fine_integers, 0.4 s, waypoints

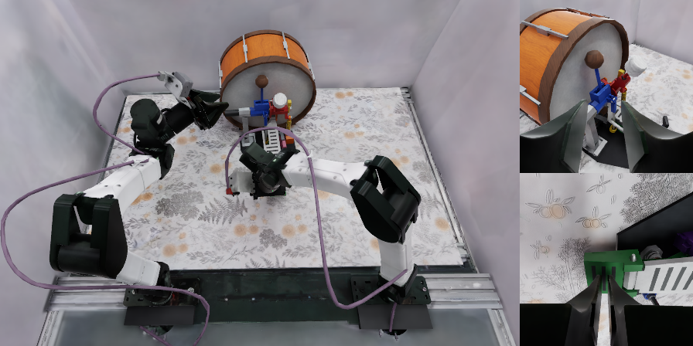R 295 -5 45, 26 18 -95, 96 8 28, 5. L 424 139 301, 65 -75 13, -76 -65 1, 36. Camera -126 23 853, 51 2 -86, 0 -100 -2
29534,-465,4475,20167,22523,4774,489,42370,13902,30121,15834,-7218,17942,3582

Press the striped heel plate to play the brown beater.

29904,-566,7069,20263,22549,5074,496,42369,13899,30123,15831,-7217,17945,3593
